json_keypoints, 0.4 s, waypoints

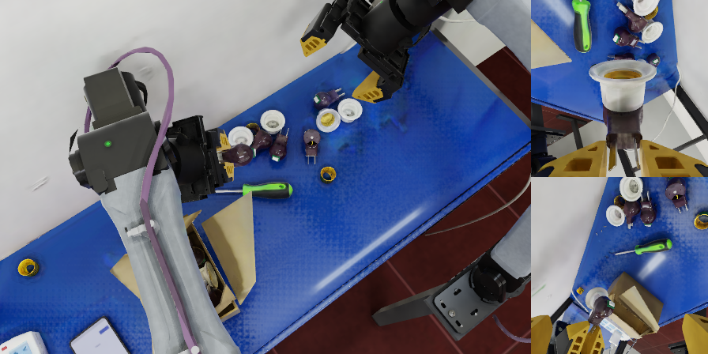R 373 -142 288, 28 41 -87, -81 -39 -45, 82. L 374 50 235, 7 -61 -79, 85 -37 37, 17. Camera 129 149 816, 30 -21 -93, -58 -82 0
{"right": {"points": [338.8, -191.6, 392.2, 413.7, -122.4, 310.9, 331.5, -162.3, 265.4]}, "left": {"points": [364.9, 122.7, 330.2, 389.1, 42.7, 242.1, 358.0, 56.4, 228.7]}}

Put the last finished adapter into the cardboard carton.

{"right": {"points": [318.9, -210.5, 396.3, 388.6, -143.3, 309.0, 318.0, -203.4, 266.0]}, "left": {"points": [303.0, 152.8, 348.9, 315.7, 109.6, 237.2, 306.7, 126.9, 231.4]}}
